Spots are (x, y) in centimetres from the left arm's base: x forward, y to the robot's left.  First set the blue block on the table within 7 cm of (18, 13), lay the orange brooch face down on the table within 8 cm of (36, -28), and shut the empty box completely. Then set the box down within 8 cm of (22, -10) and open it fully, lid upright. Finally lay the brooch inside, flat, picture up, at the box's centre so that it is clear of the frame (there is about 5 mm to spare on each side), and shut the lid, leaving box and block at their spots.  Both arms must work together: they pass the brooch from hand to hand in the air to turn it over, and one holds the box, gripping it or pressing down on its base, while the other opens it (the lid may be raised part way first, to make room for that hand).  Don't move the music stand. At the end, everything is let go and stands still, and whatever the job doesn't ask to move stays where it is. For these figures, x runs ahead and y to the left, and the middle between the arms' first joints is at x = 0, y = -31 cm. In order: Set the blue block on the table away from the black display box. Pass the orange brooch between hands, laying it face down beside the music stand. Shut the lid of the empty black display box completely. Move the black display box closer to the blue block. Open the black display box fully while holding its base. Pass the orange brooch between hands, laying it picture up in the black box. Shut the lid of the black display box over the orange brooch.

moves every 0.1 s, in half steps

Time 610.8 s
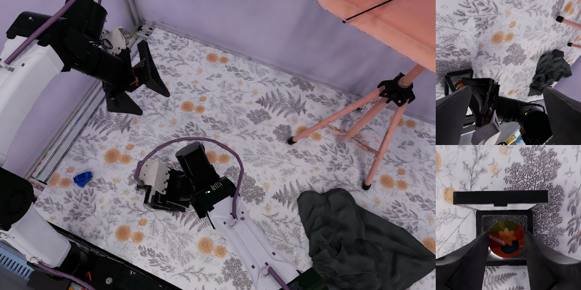C567 R462681291422562509512501599042 L461639335555582516579443521083

R500516496
R502514495
R501514493
R501514493
R501514493
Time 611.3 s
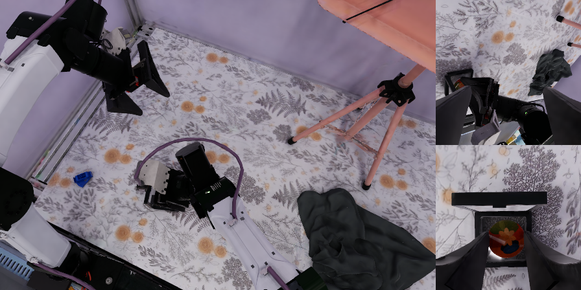C567 R461682292421561509511500599042 L461639335555582516579443521083

R501514493
R502510495
R500506496
hold
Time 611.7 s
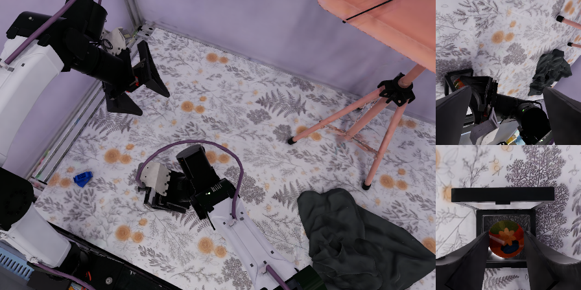C567 R462683291421561508511501599042 L461639335555582516579443521083

hold
hold
hold
R500498500500500500514
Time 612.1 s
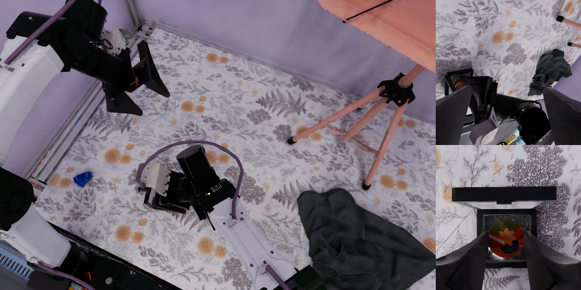C567 R462684291421561508511501599042 L461639335555582516579443521083

R500498500500500500513
R500498500500500500511
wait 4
R500480500
R500462500
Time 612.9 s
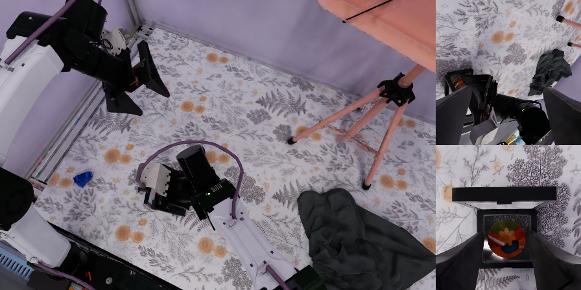C567 R462684291422561508511501599054 L461639335555582516579443521083

R500434500499500503500
R501408502500500506500
R502378504503500512500
R502352506507500521500
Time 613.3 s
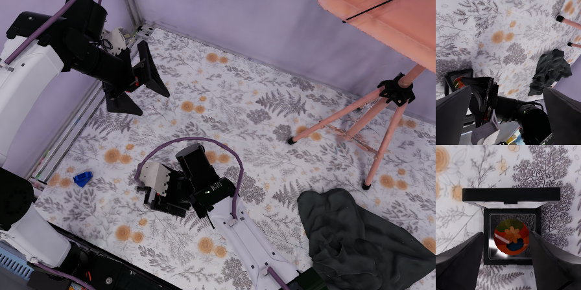C567 R462681289421562505510505599054 L461639335555582516579443521083

R504350509509502522500
R502360510509502522500
R507394512507504517500
R509424511505504511500
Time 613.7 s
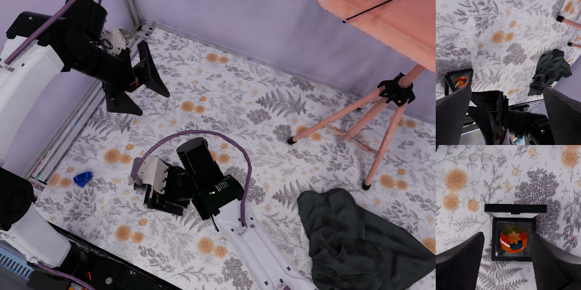C567 R461669288417555505508503600054 L461639335555582516579443521083

R509442511503504507500
R507444512505504507500
R507444512505504507500
R508444514504506505500
